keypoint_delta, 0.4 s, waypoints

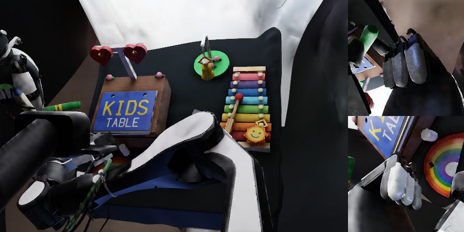R -324 677 365, 31 94 15, 41 1 -91, 73, tips 9 115 77, 9 18 83, 17 73 10, 36 72 1, 51 71 -11. L -438 561 455, 66 66 -35, -43 72 55, 14, tips 39 -90 71, 37 -49 73, 22 -73 14, 35 -72 0, 48 -70 -14. Camera 724, -18 80 57, 98 22 0

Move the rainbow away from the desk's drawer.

R509514504498502505504501493t500499500i500500500 L500500500506490492494510507t500500500i500500500
